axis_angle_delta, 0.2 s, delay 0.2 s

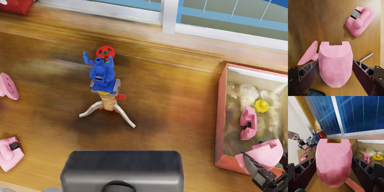R 199 -282 222, 79 57 -25, 48 -81 -34, 72. L 388 529 82, 2 -10 -100, -94 32 -5, 72. Camera 0 -25 854, 49 2 -87, 2 -100 -1

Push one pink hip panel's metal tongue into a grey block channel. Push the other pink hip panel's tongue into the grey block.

right position: 1.4 2.0 1.1; rotation: 0.24 -0.31 0.92 3.9; gripper: 3.1
left position: 0.5 -2.5 0.6; rotation: -0.97 0.24 0.08 3.8; gripper: 3.1
